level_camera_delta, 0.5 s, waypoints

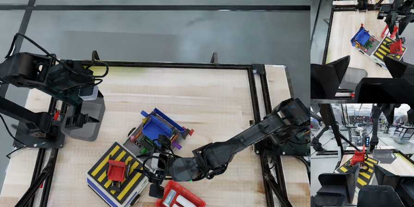R -58 775 154, -93 34 16, 16 -2 99, 35. L -183 688 306, 53 85 -3, -6 0 -100, 80. Camera 1013, -1 91 42, 100 1 0

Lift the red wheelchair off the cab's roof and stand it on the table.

R488503494498501504497 L500500500500500500500
